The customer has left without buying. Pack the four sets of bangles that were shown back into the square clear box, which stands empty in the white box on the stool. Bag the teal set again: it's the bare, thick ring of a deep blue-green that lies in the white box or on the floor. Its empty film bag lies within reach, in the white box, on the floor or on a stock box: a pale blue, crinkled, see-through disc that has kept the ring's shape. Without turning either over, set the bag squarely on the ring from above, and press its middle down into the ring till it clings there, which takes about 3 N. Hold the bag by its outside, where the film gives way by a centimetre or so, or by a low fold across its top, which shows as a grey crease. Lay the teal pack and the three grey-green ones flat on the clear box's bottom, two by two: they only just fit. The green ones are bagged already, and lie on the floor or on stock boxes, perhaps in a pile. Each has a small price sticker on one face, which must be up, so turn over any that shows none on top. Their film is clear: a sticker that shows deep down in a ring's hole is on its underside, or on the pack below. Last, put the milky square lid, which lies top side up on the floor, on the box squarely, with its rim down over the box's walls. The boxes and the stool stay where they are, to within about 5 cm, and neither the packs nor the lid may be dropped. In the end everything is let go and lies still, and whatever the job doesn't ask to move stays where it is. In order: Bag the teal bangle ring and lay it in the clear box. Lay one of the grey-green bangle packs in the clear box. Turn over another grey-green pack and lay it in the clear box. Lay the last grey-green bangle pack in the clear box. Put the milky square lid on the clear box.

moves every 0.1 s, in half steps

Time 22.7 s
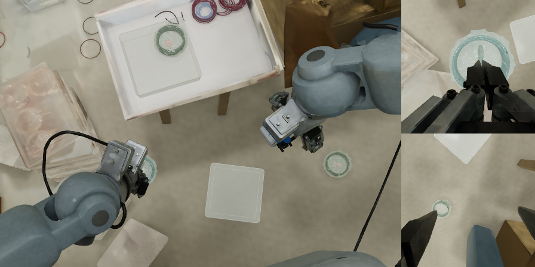C576 R545747310498600500440499580087e618620304 L466759292514594531592499461002e385665219

R536540483500510500500 L499434504499530502499
R533538480496510499500e505502497 L491440508501526502499
R532540482498508499500e498496501 L492440514503526503499
R536542490501508498500 L495436517501530502499
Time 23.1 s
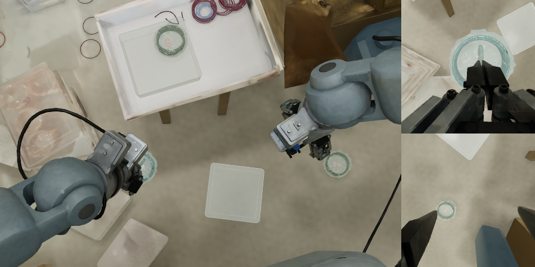C576 R551756308498600501446498584087e621622303 L468746292522594526581497441002e385639224

R533536487498508499500 L492440521503526503499e521394514
R531540486498508499500 L487444530503524505499
R532544488498510499500e496508505 L493440531501528502499
R530540488498510499500e489498509 L493446538503522503499
